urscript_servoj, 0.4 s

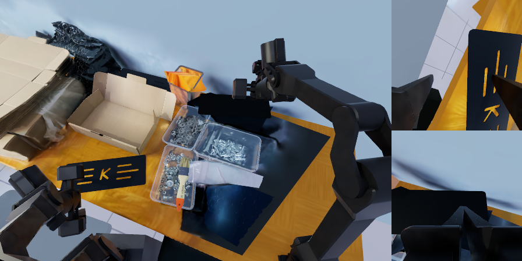R joints 8 110 85 -29 7 8, 496 -180 125, 59 -4 -81, -5 -100 2, 0. L joints 47 71 19 -13 9 -55, 175 380 -6, 39 19 -90, 90 15 42, 86. Camera 22 18 617, 54 2 -84, 3 -100 0
servoj([0.1429, 1.9278, 1.4842, -0.5028, 0.1224, 0.1439]) # right
rq_move(255) # right
servoj([0.8240, 1.2359, 0.3251, -0.2343, 0.1506, -0.9680]) # left
rq_move(0) # left

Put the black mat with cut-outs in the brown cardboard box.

servoj([0.9320, 1.3294, 0.3871, -0.2489, 0.1780, -0.8620]) # left
